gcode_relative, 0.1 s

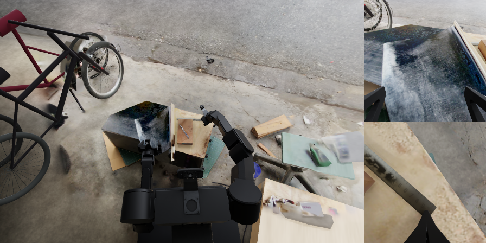R 638 -156 16, 38 28 -88, 58 -82 -1, 0. L 449 219 79, 94 -3 -34, -3 -100 0, 99. Camera -109 36 1225, 52 -2 -85, -5 -100 -1

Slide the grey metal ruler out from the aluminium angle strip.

T1 G91 G1 X0.5 Y0.3 Z-2.2
T2 G91 G1 X0.0 Y0.0 Z0.0 A0.0 B0.0 C0.0 S98.9
